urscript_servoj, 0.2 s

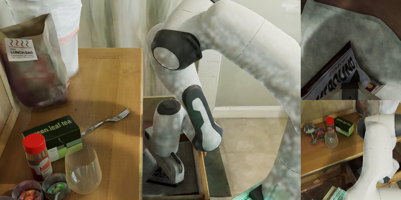R joints 30 64 -20 -125 -60 202 41, 383 130 -223, 5 4 -100, 100 -8 4, 0. Camera -307 657 757, 65 -45 -61, -57 -82 0
servoj([0.5268, 1.1173, -0.3444, -2.1835, -1.0553, 3.5222, 0.7088])
rq_move(255)

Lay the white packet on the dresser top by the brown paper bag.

servoj([0.3797, 1.1069, -0.2500, -2.1576, -0.9710, 3.4685, 0.7702])
